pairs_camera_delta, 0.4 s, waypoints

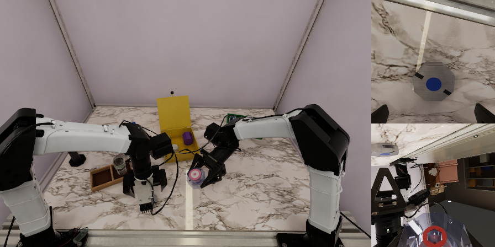R 36 182 572, -72 61 -33, 65 41 -64, 61. L -134 240 613, 2 84 55, -97 14 -18, 94. Camera 643, 2 -76 -65

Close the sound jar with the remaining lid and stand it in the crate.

R: position x=+14 y=-8 z=+18 rotation rx=+3.3 ry=+3.2 rz=+0.6 grip=-41 | L: position x=+3 y=+13 z=+7 rotation rx=+0.4 ry=+0.1 rz=-0.9 grip=+1
